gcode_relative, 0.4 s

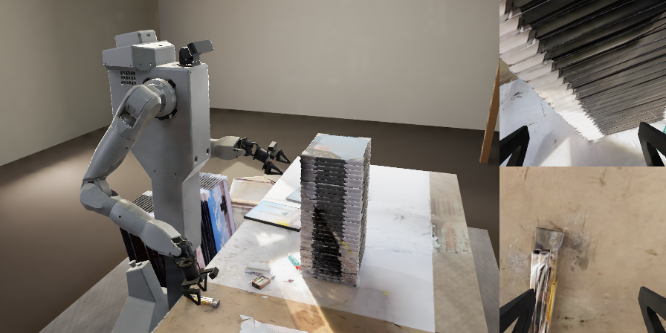R 293 -357 75, 32 7 -95, 17 -99 -2, 86. L 443 258 419, 93 2 -38, -12 -93 -34, 90. Camera 984 -1643 1142, -33 88 -34, 94 35 0

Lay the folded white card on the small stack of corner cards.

T1 G91 G1 X27.3 Y-48.4 Z-7.5 A-1.5 B3.5 C10.2 S87.2
T2 G91 G1 X0.0 Y0.0 Z0.0 A0.0 B0.0 C0.0 S89.3
